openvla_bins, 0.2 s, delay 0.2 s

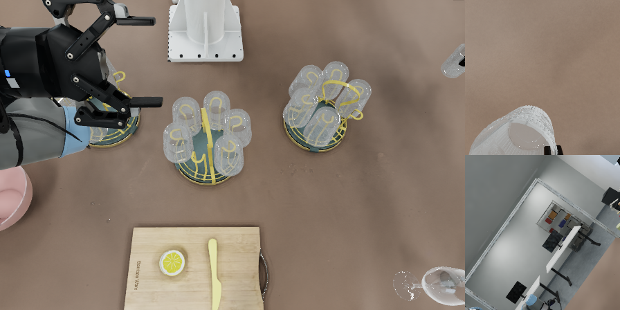R -84 -104 343, 100 -2 9, -3 86 51, 87. L 775 -311 998, -3 35 94, -45 83 -33, 7. Camera 815, 7 -41 -91

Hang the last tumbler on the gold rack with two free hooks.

128 128 128 128 128 128 254 129 124 120 128 128 128 0
